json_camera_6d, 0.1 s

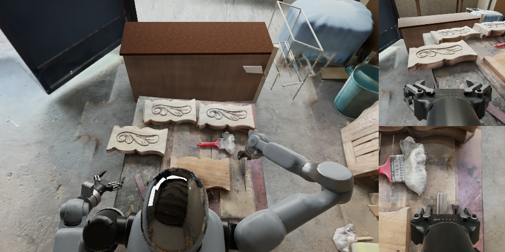R 309 191 1344, -2 38 93, 100 6 -1, 45. L -370 240 1169, 24 -33 91, 95 28 -15, 102. Camera 1235, 3 -55 -83
{"right": {"position": [0.309, 0.191, 1.344], "rotation": [0.057, -0.924, 0.378, 0.998, 0.059, -0.007], "gripper": 0.045}, "left": {"position": [-0.370, 0.240, 1.169], "rotation": [0.204, -0.903, -0.378, 0.949, 0.277, -0.149], "gripper": 0.102}}

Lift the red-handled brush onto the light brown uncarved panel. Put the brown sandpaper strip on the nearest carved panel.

{"right": {"position": [0.309, 0.187, 1.333], "rotation": [0.057, -0.924, 0.379, 0.998, 0.058, -0.008], "gripper": 0.047}, "left": {"position": [-0.366, 0.241, 1.170], "rotation": [0.254, -0.889, -0.382, 0.929, 0.334, -0.160], "gripper": 0.102}}
